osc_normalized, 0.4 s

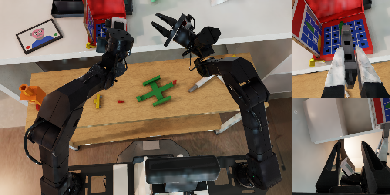R 515 -15 159, 52 82 25, -21 40 -89, 31. L 490 141 118, 93 9 -36, -1 -96 -27, 16. Camera 6 55 705, 38 -3 -93, -6 -100 0

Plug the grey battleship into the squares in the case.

[0.000, 0.000, 0.000, 0.000, 0.000, 0.000, 0.36, 0.257, -0.075, -0.107, -0.181, -0.180, 0.013, 1.00]
